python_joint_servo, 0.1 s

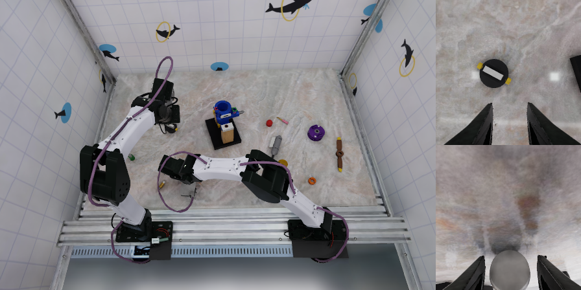R joints 72 134 103 -43 27 -109, 241 149 19, 51 9 -86, 4 99 13, 42. L joints -16 95 76 -42 -8 -14, 402 220 154, 51 1 -86, 2 -100 0, 28. Camera -174 2 945, 49 4 -87, 0 -100 -4
right.servo_j([1.254, 2.344, 1.801, -0.744, 0.465, -1.899])
right.gripper.move(0.042)
left.servo_j([-0.277, 1.653, 1.323, -0.734, -0.138, -0.243])
left.gripper.move(0.028)

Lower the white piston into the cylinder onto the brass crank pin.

right.servo_j([1.251, 2.348, 1.798, -0.740, 0.463, -1.901])
